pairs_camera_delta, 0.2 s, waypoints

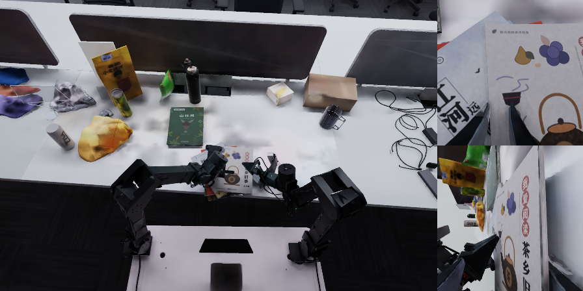R 121 102 1021, -75 -29 59, 38 53 75, 86. L -6 92 1050, 21 -11 97, 97 11 -20, 23. Camera 978, 1 -54 -84

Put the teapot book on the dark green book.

R: position x=+6 y=-4 z=-7 rotation rx=+0.4 ry=-5.3 rz=+3.4 grip=+1 | L: position x=+6 y=+6 z=+0 rotation rx=-1.0 ry=+1.6 rz=+0.7 grip=-1
